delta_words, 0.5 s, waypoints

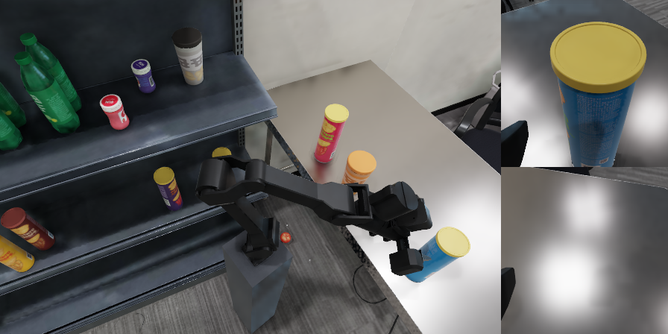R 607 591 132, 59 67 45, 60 0 -80, 86. L 386 679 282, 87 49 -9, -10 -1 -99, 86. Camera 1139, 0 82 57, 100 0 0

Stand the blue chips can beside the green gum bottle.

R right 0 tipaway 0 L left 35 up 44 away 4 tipaway 0
